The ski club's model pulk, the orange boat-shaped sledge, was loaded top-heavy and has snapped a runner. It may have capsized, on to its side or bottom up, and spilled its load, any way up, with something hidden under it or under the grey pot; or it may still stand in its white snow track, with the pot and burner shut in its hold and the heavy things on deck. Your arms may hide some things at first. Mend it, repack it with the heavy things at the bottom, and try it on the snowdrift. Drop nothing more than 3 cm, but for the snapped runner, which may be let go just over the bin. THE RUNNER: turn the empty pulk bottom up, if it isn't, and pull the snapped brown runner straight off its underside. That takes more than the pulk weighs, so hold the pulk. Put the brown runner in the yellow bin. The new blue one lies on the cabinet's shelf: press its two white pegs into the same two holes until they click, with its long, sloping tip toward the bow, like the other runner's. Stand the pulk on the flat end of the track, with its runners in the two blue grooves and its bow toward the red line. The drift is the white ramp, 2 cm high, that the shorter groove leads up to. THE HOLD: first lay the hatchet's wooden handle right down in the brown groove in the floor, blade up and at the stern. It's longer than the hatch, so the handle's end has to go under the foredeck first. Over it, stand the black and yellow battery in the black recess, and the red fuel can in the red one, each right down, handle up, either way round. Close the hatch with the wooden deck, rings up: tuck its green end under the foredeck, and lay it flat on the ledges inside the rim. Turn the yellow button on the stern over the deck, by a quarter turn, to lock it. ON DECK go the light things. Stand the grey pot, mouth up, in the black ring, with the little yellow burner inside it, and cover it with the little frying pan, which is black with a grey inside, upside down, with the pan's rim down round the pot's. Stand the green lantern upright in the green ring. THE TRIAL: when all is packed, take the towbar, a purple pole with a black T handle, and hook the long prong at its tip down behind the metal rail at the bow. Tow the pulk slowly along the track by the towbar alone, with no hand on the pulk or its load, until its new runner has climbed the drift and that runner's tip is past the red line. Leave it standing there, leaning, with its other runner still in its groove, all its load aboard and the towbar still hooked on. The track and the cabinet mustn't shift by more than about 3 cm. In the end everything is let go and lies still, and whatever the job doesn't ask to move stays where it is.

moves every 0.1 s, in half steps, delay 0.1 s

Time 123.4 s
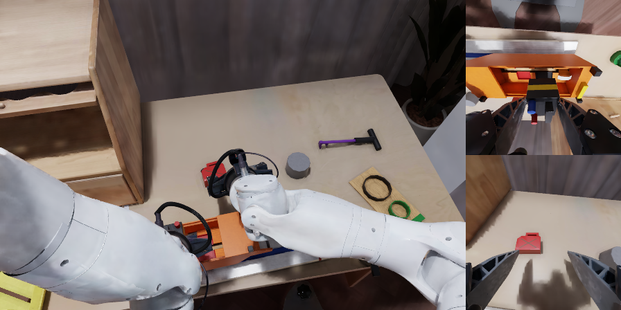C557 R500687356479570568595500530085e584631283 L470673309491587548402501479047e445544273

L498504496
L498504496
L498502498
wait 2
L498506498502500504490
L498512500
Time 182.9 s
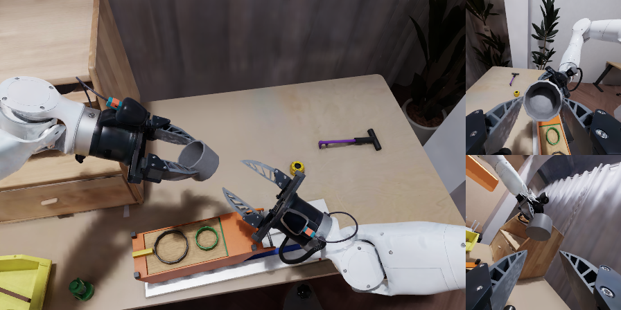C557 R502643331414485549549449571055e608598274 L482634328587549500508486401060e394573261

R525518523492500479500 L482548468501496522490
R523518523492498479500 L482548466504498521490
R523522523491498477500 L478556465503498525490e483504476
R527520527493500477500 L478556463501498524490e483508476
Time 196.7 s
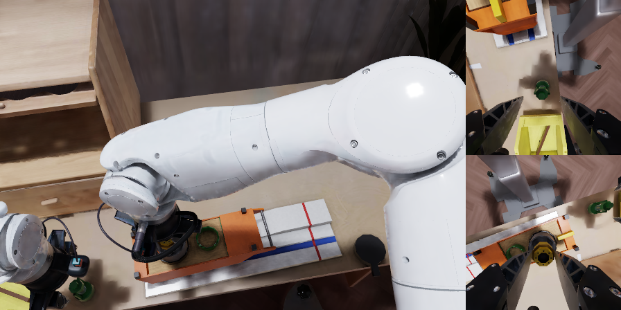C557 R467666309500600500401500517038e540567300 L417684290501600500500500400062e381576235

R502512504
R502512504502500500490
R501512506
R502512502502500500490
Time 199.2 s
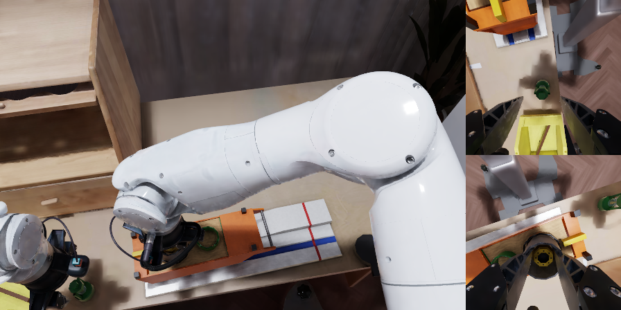C557 R468678309499600501401499516039e537573302 L417684290501600500500500400062e381576235

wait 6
R500480502
R500460500
R498448500
R498448500
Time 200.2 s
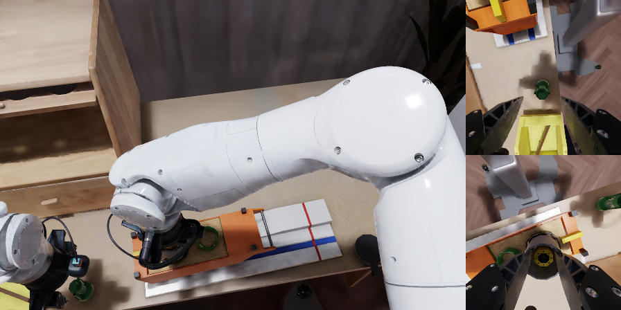C557 R468672310500600502401500516040e538570301 L417684290501600500500500400062e381576235

R498468500
R498486500
R500496496
R500496498
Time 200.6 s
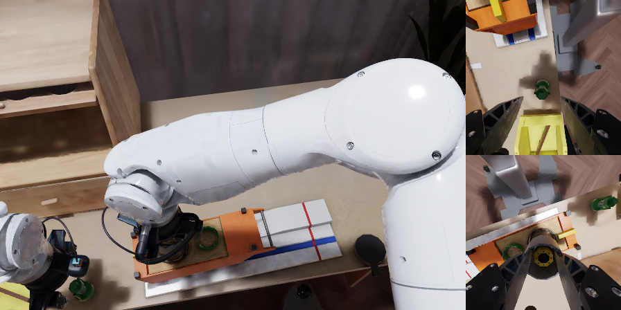C557 R468668310500600502401499516040e539568301 L417684290501600500500500400062e381576235

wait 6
R500506498
R500512498
R500514498
R500516496
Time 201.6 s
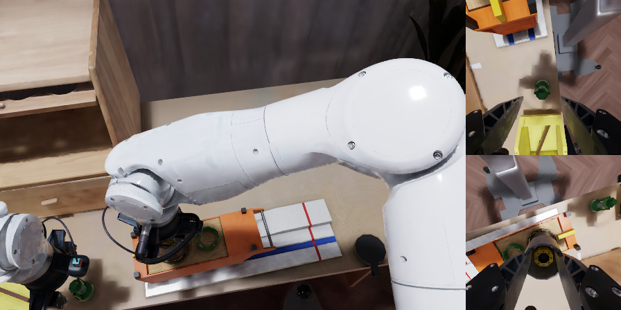C557 R468669310499600501401499516040e540568301 L417684290501600500500500400062e381576235

R500518496
R500516498
R500516498
R500516498
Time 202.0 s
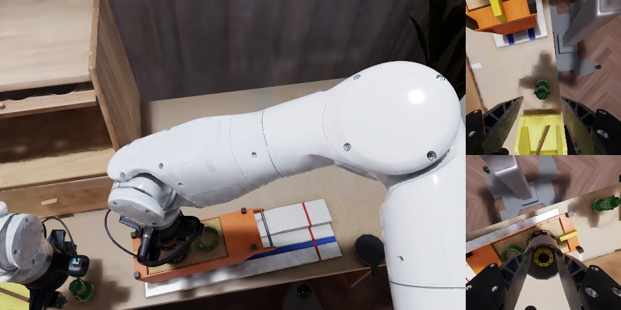C557 R468671309499600502401499516040e539570301 L417684290501600500500500400062e381576235

R500514498
R500514498
R500516498
R500514498
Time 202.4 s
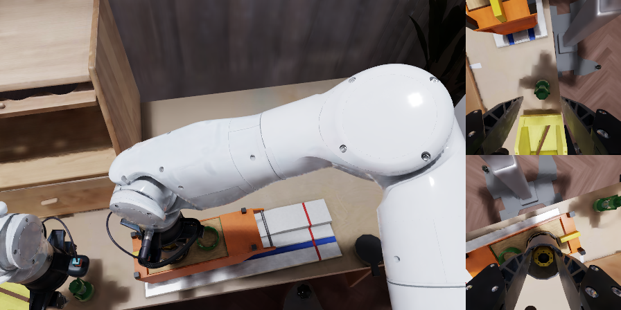C557 R468674309499600501401499516040e539571301 L417684290501600500500500400062e381576235

R498514500
R498518500
R500514498
R500514498
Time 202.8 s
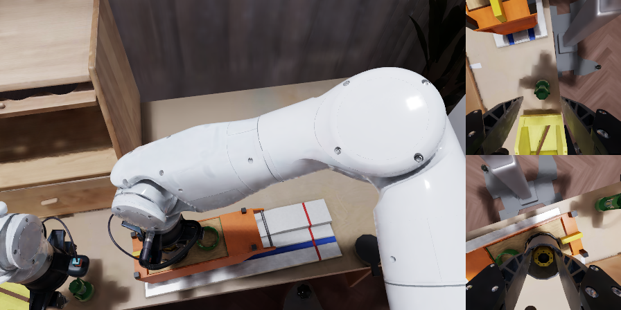C557 R468676309499600501401499516040e538572302 L417684290501600500500500400062e381576235

R500514498
R500516498
R500514498
R500514498
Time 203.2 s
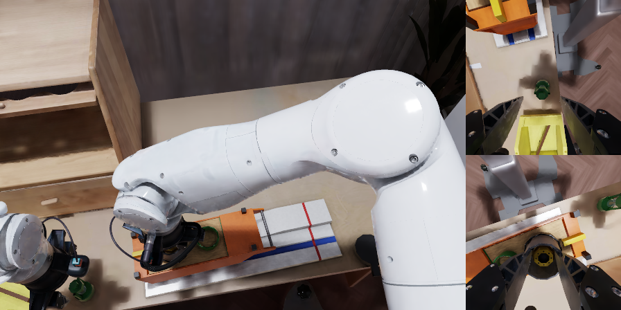C557 R468678309499600501401499516040e538573302 L417684290501600500500500400062e381576235

R500514500
R500500500
R500500500
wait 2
R500502500500500500492
R500502500500500500492
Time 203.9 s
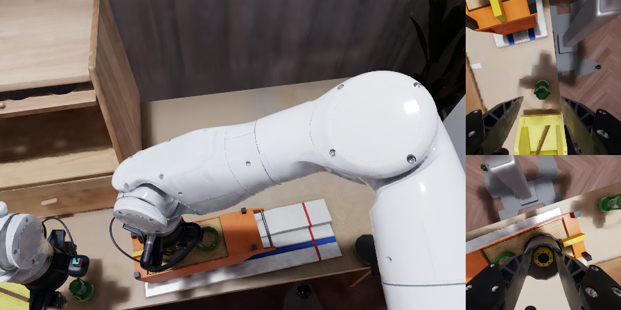C557 R468678309499600501401499516039e537573302 L417684290501600500500500400062e381576235

R500502500500500500494
R500502500500500500495
R500502500500500500495
R500500500500500500505
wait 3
R500496500
R500490500
R500486500
R500484500
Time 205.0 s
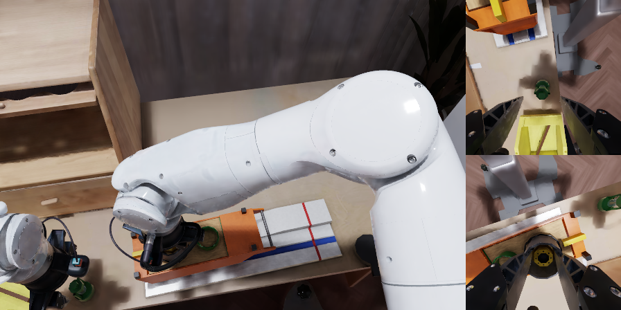C557 R468677309499600502401499516038e538573302 L417684290501600500500500400062e381576235

R500490500
R500494500
R500496500500500500514
R500496500
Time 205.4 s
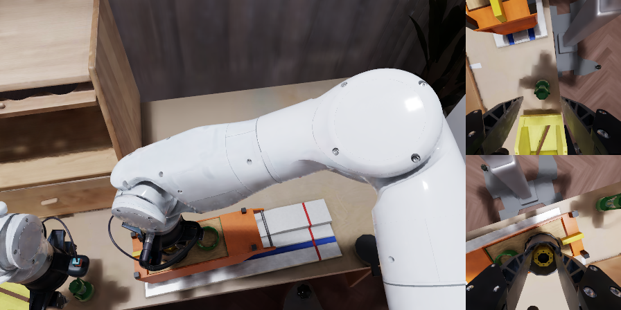C557 R468676309499600502401499516042e538572302 L417684290501600500500500400062e381576235

R500496500500500500496
hold
hold
hold
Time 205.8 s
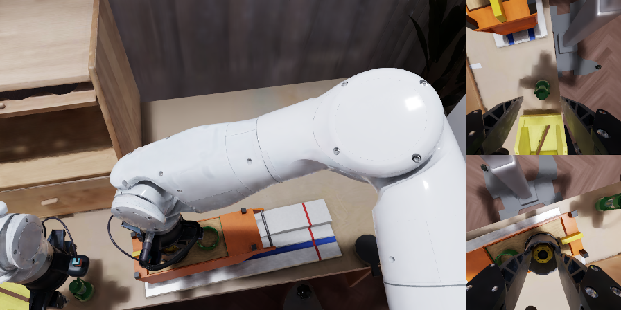C557 R468676309499600502401499516039e538572302 L417684290501600500500500400062e381576235

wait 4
R500494500
R500486500
R500484500
R500484500
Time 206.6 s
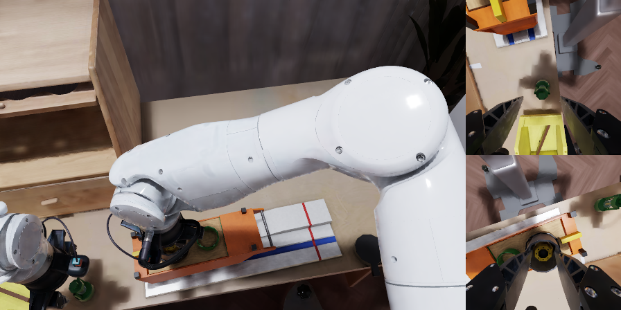C557 R468673309499600502401499516039e538571301 L417684290501600500500500400062e381576235

R500492500
hold
hold
hold
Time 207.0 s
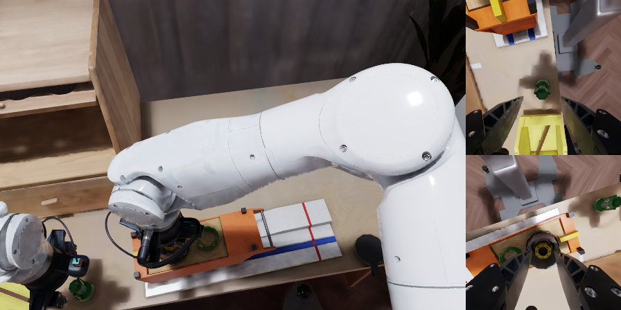C557 R468672309499600502401499516039e540569301 L417684290501600500500500400062e381576235

R502490502
R506478503
R528472518500498500540
R551474528500498500540
R541484525500500500533
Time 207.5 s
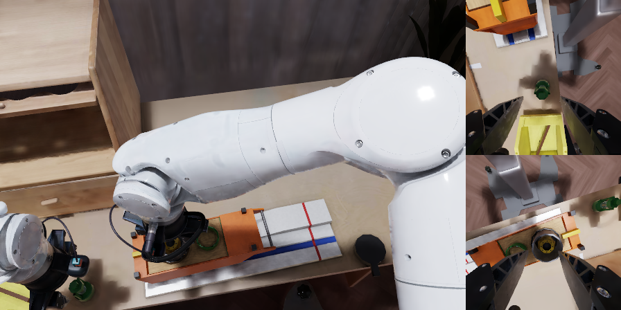C557 R473668312499600501401499515072e544567301 L417684290501600500500500400062e381576235

R544494521500498500514
R557500527500496500505
R568502535
R547502524e546508500
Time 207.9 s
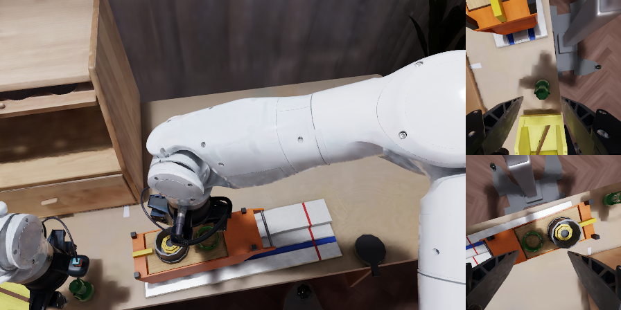C557 R484667317499600501401499513085e554566300 L417684290501600500500500400062e381576235

R548506518502500500500e547512498
R559510511500496500500
R571514515
R547508512
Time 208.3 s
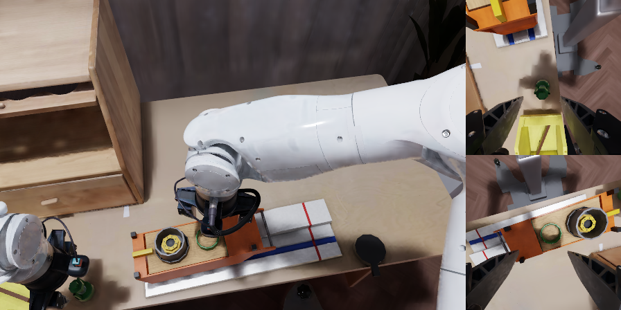C557 R495668320499600501401499511085e564567299 L417684290501600500500500400062e381576235

R549510508500498500500
R562512507
R573516509
R550510506500500500500e546516487
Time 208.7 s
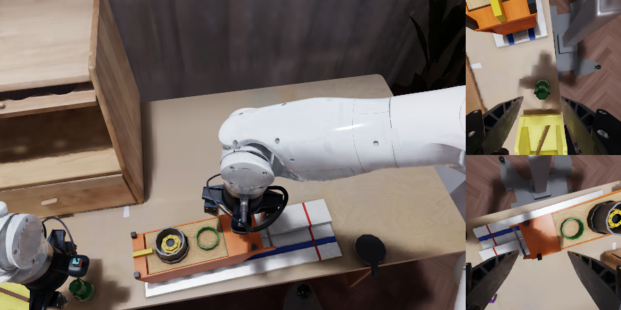C557 R508671322500600501400500510085e575568296 L417684290501600500500500400062e381576235

R550512506500498500500e546518485
R560516503
R572520503498498500500
R550512504
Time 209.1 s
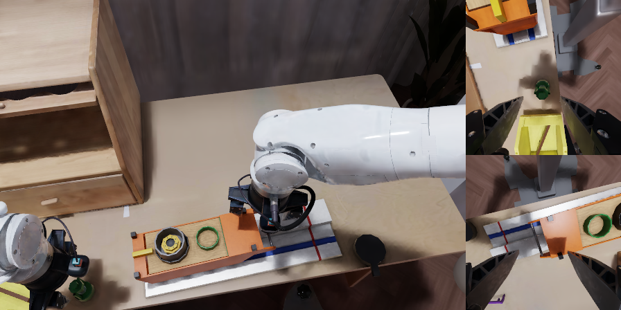C557 R519673323500600501400500507085e583570292 L417684290501600500500500400062e381576235

R548514502
R560518501500498500500
R573520499498498500500
R548514500e541522475
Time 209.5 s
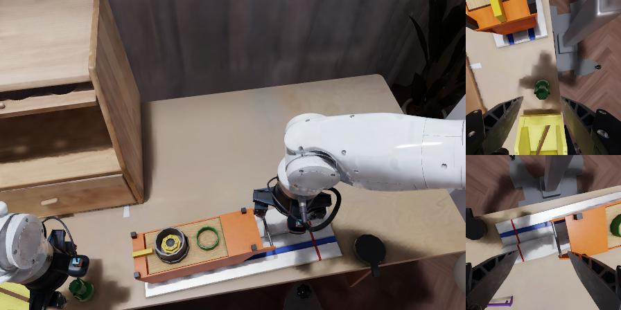C557 R532677324500600500400500506085e593573287 L417684290501600500500500400062e381576235

R548514500500498500500e540524473
R559520495
R569524494
R549516496500500500500
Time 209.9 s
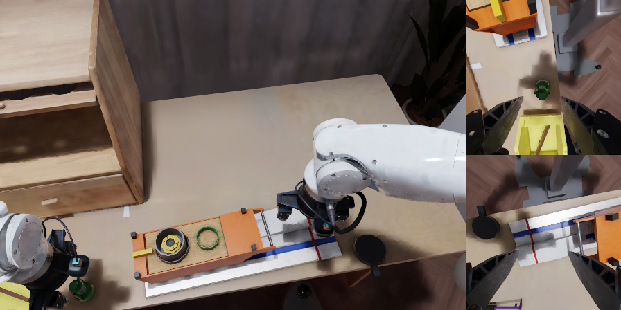C557 R544680323500600500400500504085e601577280 L417684290501600500500500400062e381576235

R549516496500498500500
R559520495
R569524492500500500500
R547516496
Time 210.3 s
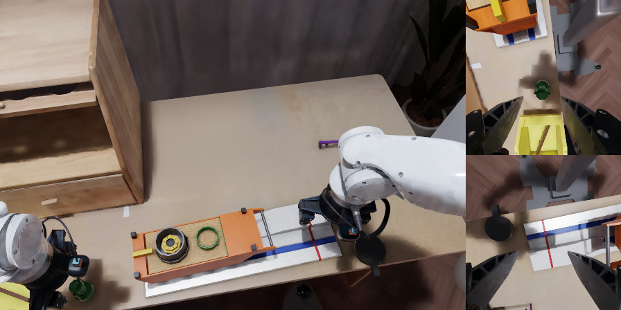C557 R554684322500600501400500501085e606580274 L417684290501600500500500400062e381576235

R545520491500500502500
R556524487
R567530480498500500500
R544520485
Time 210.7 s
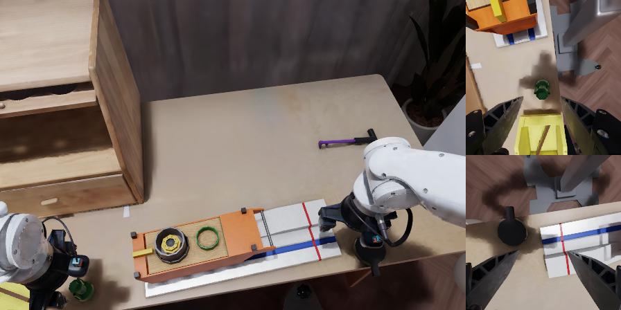C557 R565688319500600500400500499085e612585266 L417684290501600500500500400062e381576235

R540520487e518528464
R542522485500498500500e519528460
R543524481
R534518486
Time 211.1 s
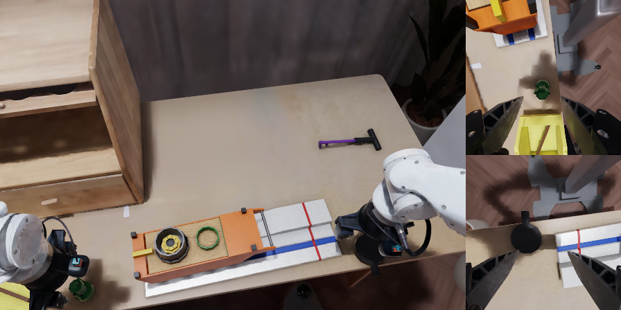C557 R574692317500600501400500498085e616590259 L417684290501600500500500400062e381576235

R528516487
R519512490
R515510492
R515510492500498500500
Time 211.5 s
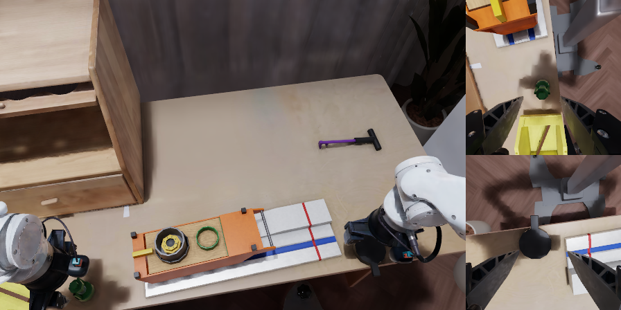C557 R577694315500600501400500499085e617591256 L417684290501600500500500400062e381576235

R515510492
R515510492
R515510492
R515510492
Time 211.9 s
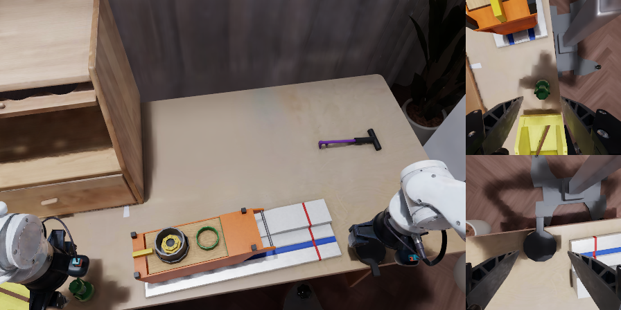C557 R580695314500600501400500498085e618592254 L417684290501600500500500400062e381576235

R511508493
R504504497
R502504496
R502504498
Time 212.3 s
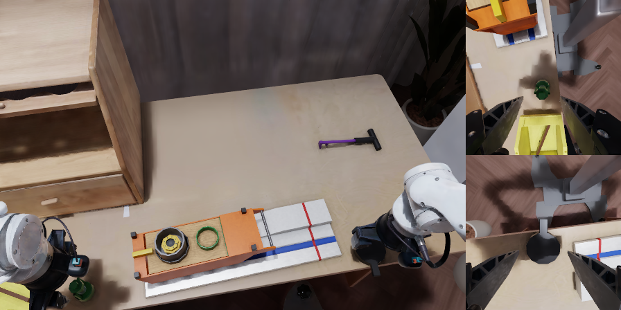C557 R581696314500600501400500498085e618593253 L417684290501600500500500400062e381576235

R502504498
R502502498
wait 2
R500524500 L500520502500502502500
R500542502 L500536504500504502500
R502532498 L500528500
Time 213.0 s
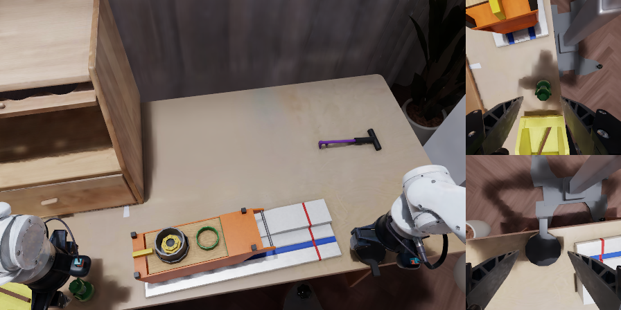C557 R581701314499600501400499498085e617592255 L417687291500600501499501400062e382576237

R502518498 L500526500
R500512500 L500528500
R500512500 L498528498
R500510500 L500524500
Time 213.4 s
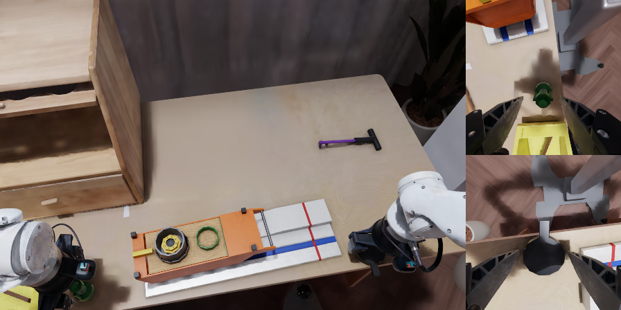C557 R581704314500600500400500498085e616592258 L417693291500600500498500400062e382577241

R500508500 L500520500
R500506502 L500516498
R500502502500498500460 L500514500
R500500500500498500460 L502514500
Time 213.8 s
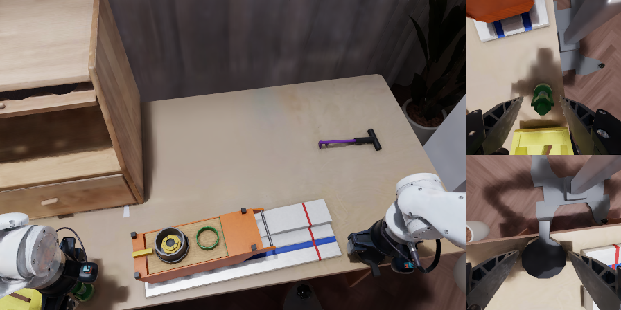C557 R581705314500600500400500497072e616592259 L417696291500600500498500400062e383578243

R500500500500500500460 L502514500
R500500500500500500460 L500510500
R500500500500500500460 L500504500500502500460
R500500500500500500460 L500502500500502500460
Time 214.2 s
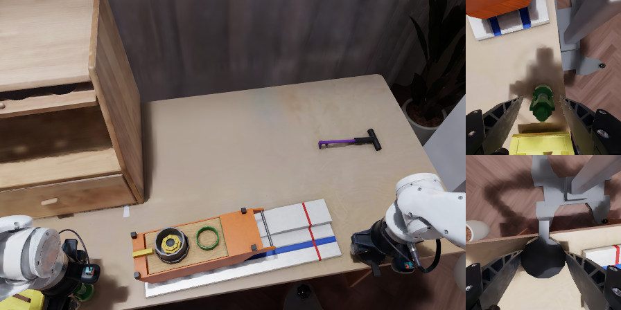C557 R581705314500600500400500497069e616592259 L417698291500600500498500400042e383579244

L500502500500502500460
L500502500500500500465
L500500500500500500465
L500500500500500500465
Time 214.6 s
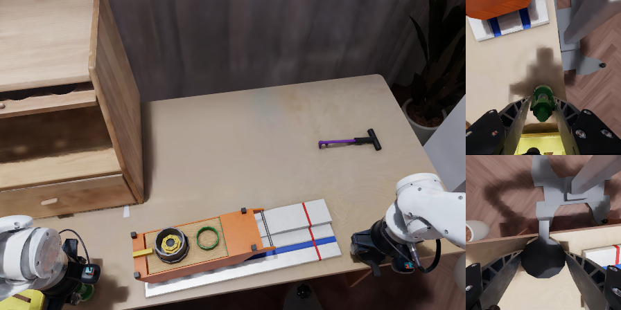C557 R581705314500600500400500497069e616592259 L417698291500600500498500400036e383579244

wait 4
R498488500
R496476500
R474454495501508494490
R453438490501516490490
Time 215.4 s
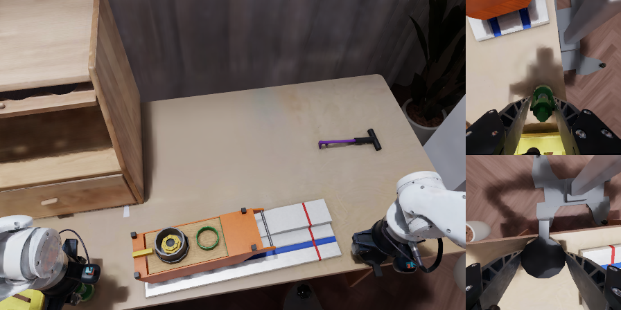C557 R580701312503600499400503500069e616591258 L417698291500600500498500400036e383579244

R435444490503516490490
R435456490503516488490
R435462486501514488490
R455472490501508492490
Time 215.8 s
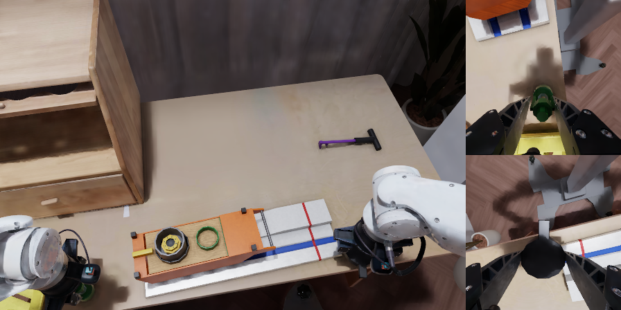C557 R567690309512599498402512515069e613587264 L417698291500600500498500400036e383579244

R455474492501508492490
R445470489503514490490
R433466486503512490490e462482560
R453476488501508492490
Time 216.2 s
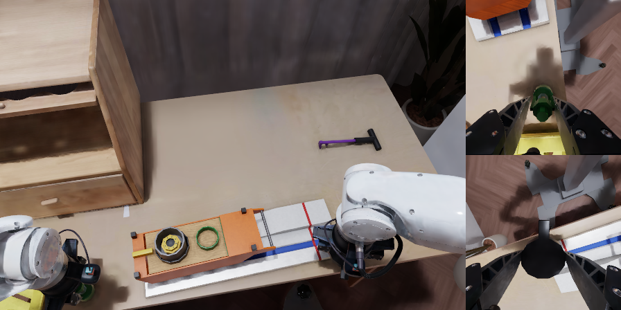C557 R557685306518598498405518525069e608584272 L417698291500600500498500400036e383579244

R450480494500508496490
R440478493500512496490
R430474494503512494490
R450482496502506496490
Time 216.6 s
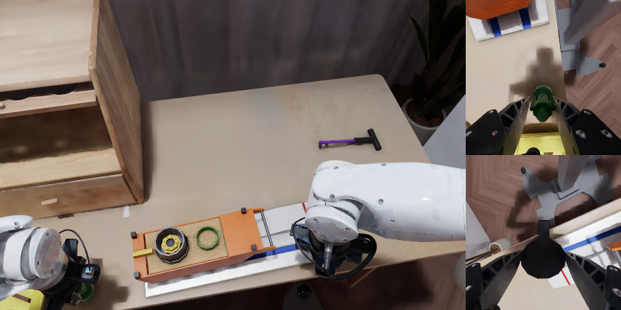C557 R546681305522598497408521534069e600581282 L417698291500600500498500400036e383579244

R450482496502506498490
R440478493502512496490e440468543
R430474496504512497490e428464548
R453480502504506497490
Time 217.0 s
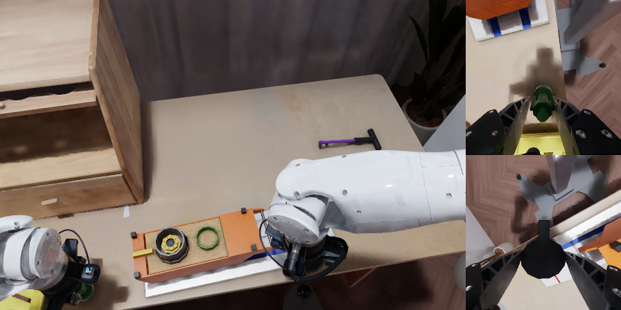C557 R535677303524597496412523542069e590577290 L417698291500600500498500400036e383579244

R449484504504506500490
R437482502504512500490
R428480499502510500490e432478528
R448486500502506500490e447476518
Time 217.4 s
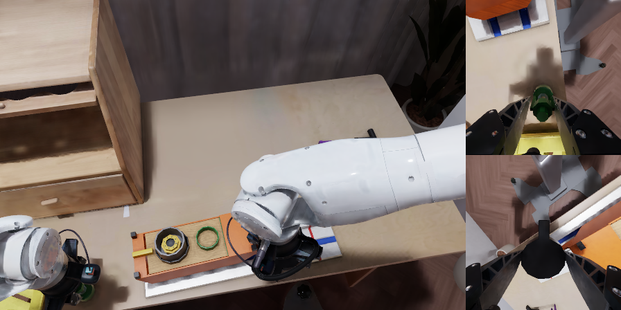C557 R523674302523597496415523548069e579574296 L417698291500600500498500400036e383579244

R449484508506506503490
R437484504503510504490
R425482503503510504490
R447488502502506502490e452486510
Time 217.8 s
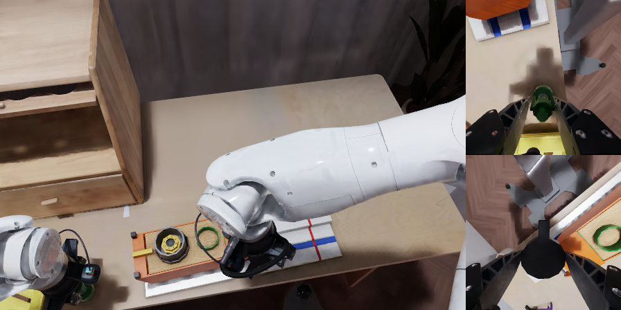C557 R511670303522598497418520555069e569572299 L417698291500600500498500400036e383579244

R447490502502506504490e455486507
R437488508503510504490
R425486507505510507490
R447492504503506506490
